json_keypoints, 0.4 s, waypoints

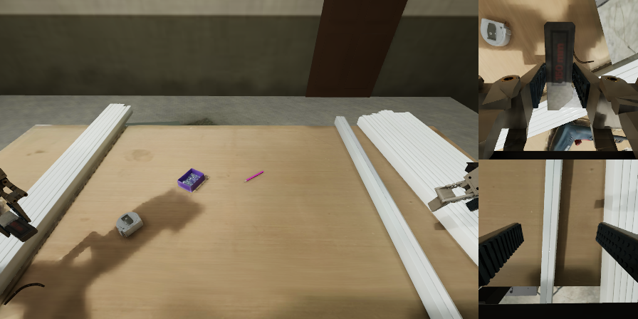R 493 -476 179, 26 0 -97, 0 -100 0, 76. L 445 454 191, -4 -6 -100, -90 44 1, 29. Base. Camera 169 -2 586, 77 0 -64, 0 -100 0
{"right": {"points": [461.5, -475.5, 295.1, 492.7, -427.7, 179.2, 493.1, -523.3, 179.3]}, "left": {"points": [449.6, 461.3, 311.0, 422.9, 464.9, 191.5, 466.6, 443.2, 191.1]}, "base": [0.0, 0.0, 0.000]}

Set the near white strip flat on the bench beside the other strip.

{"right": {"points": [480.8, -475.3, 279.9, 512.2, -427.6, 164.1, 512.5, -523.2, 164.2]}, "left": {"points": [449.7, 461.3, 311.0, 435.8, 458.5, 191.4, 453.7, 449.6, 191.2]}, "base": [-0.8, 0.0, -0.003]}
